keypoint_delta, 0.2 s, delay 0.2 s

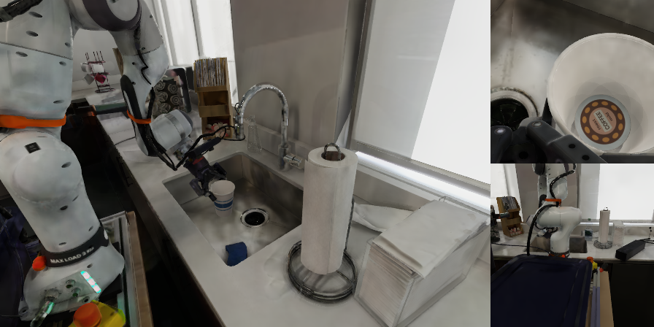R -122 518 728, 60 70 -37, -52 -1 -85, 83. Camera 550, -4 48 88, 100 8 0

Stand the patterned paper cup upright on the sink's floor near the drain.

R517586557501491462481492487
